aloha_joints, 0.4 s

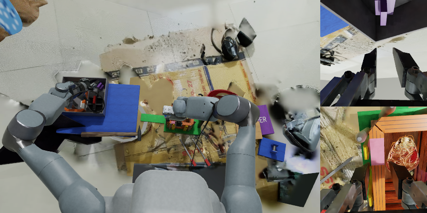R joints 23 84 -115 71 75 -31 -18, 457 -71 125, 1 -1 -100, 100 -6 1, 29. L joints -25 -40 114 -60 79 8 -21, 641 399 246, 61 -34 -71, 48 88 0, 22. Camera 71 31 1518, 33 1 -95, 6 -100 1
[-0.429, -0.690, 1.995, -1.048, 1.374, 0.140, -0.372, 0.21, 0.396, 1.471, -2.015, 1.242, 1.308, -0.539, -0.318, 0.28]

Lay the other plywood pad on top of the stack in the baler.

[-0.429, -0.690, 1.995, -1.048, 1.374, 0.140, -0.372, 0.21, 0.457, 1.453, -2.002, 1.312, 1.322, -0.565, -0.317, 0.30]
